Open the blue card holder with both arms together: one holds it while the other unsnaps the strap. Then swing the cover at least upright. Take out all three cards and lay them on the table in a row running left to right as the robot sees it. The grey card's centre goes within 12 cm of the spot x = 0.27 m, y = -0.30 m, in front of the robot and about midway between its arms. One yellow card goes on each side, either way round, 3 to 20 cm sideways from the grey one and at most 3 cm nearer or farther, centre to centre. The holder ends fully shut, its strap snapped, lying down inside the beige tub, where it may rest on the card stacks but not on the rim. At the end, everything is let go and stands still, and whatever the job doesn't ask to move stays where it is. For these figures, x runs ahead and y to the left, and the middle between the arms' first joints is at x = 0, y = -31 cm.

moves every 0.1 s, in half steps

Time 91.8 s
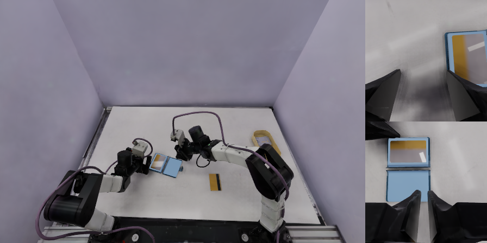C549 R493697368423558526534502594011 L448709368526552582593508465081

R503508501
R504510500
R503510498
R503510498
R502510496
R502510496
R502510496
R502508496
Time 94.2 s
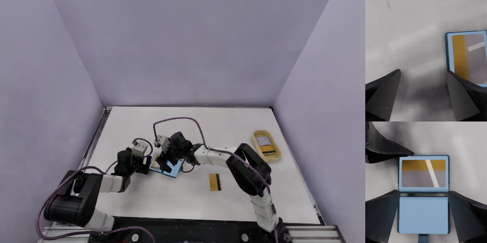C549 R475705364425562523532504595083 L448709368526552582593508465081

R475512501502498503511
R478512502502498503508
R479508501
R481504500
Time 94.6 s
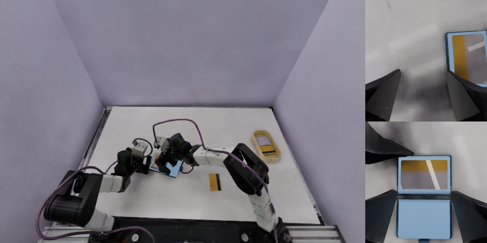C549 R475707364425562523532504595091 L448709368526552582593508465081

R481500500
R483498498
R483500498
R485500497
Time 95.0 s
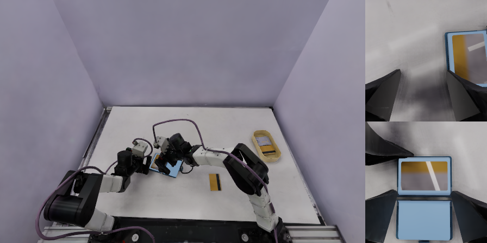C549 R474707364425561523532504595091 L448709368526552582593508465081

R486500499
R491498501
R495496503
R499496503
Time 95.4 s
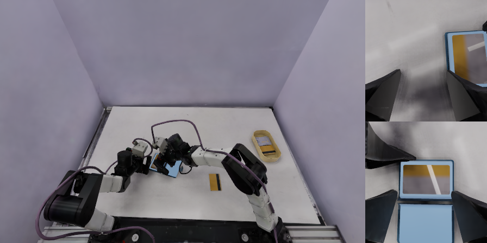C549 R472707364424561523531503595091 L448709368526552582593508465081

hold
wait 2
R500508500
R500516500
R500520500 L500502500
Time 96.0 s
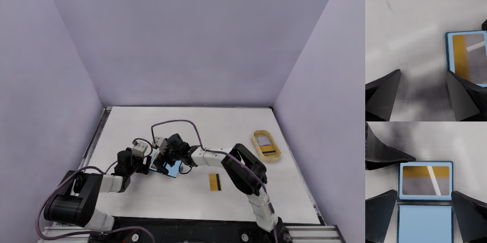C549 R472707364424560523531503595091 L448709368526552582593508465081

R501520497
R502520496
R504522495 L500504500
R504524495 L500504500
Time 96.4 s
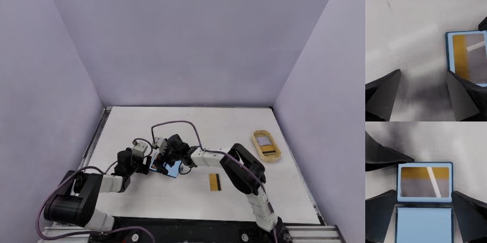C549 R471708365423560524532503595091 L448709368526552582593508465081

R507528491 L500504500
R508526490
R510526489
R512526488
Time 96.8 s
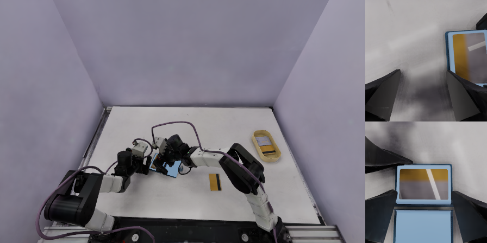C549 R471709366423558525532502595091 L448710368525552582593508465081

R512526488497500495500
R512526488497500495500
R512526486496500493500
R512526486494500494500
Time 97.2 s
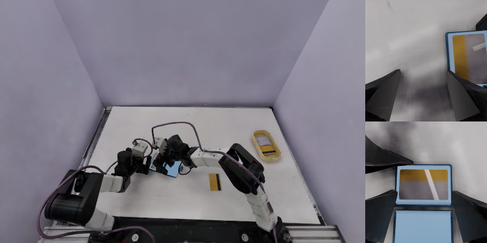C549 R470709366422558525532502595091 L448710368525552582593509465081

R512524486494498494500
R512522486494498494500
R513522487494500494500
R512520488493500492500
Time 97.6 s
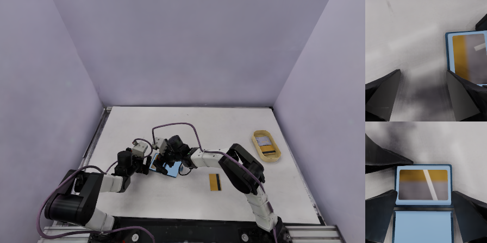C549 R470709366422557526532501595091 L448710368525552582593509466081

R512520488493500492500
R512520488493500492500
R512520488493500492500
R512520488493500492500
R512520488493500492500
R512520488493500492500
R512518488493500492500
R510516489494500494500
R510516489494500494500
R508516490494500494500
R509516492494500494500
R509516492494500494500
R509516492494500494500
R509514492494500494500
R509514492495500496500
R509514492495500496500
R509514492495500496500
R509514492495500496500
R509514492495500496500
R509516492495500496495
R507516491495500496495
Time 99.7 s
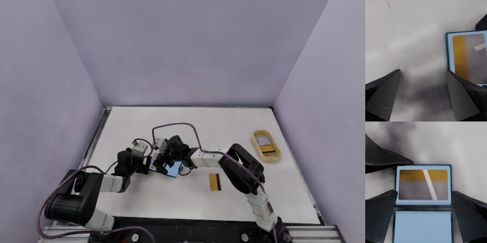C549 R470709366422557526532501595091 L448710368525552582593509465081

R507518491495500496490
R508518490495500496492
R508518490495500496492
R508516490495500496493
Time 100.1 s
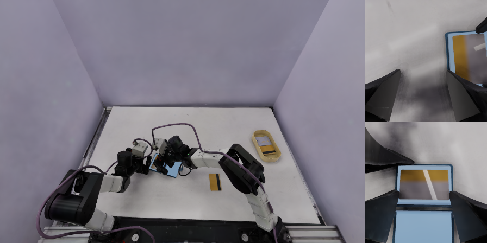C549 R470709365422557526531500595085 L448710368525552582593509465081

R509518495494500497500
R509518495494500497500
R509518495494500497500
R509516495494500497500
R509516495494500497500
R507516496494500497500
R507516496494500497500
R507516496494500497500
R507516496494500497500
R509516495494500497500
R507516496494500497500
R507516496494500497500
R507516496494500497500
R507516496494500497500
R509516495494500497500
R507516496494500497500
R507516496494500497500
R507516496494500497500
R507508496496500498500 L500502500
R504502495497500499500 L500504500
R510502494 L500504500
R517502493 L500504500
R524502490 L499504498
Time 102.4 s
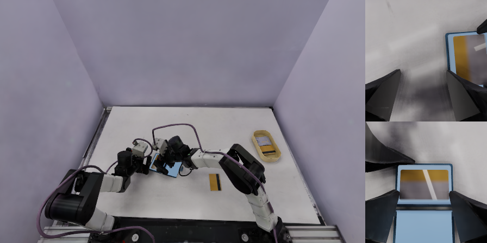C549 R471709365422557526532500595085 L448710368526551582593509465081

R526502489 L499504498
R525500492 L499504498
R525500495 L499504498
R524500497 L499504498
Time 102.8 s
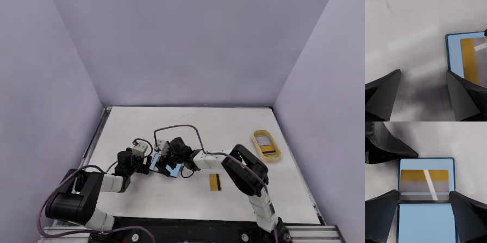C549 R473709363422558525531500595085 L448710368526551582593508465081

R525500495 L498504497
R521500497 L498504497
R516500500 L498504497
R512500505 L498504497
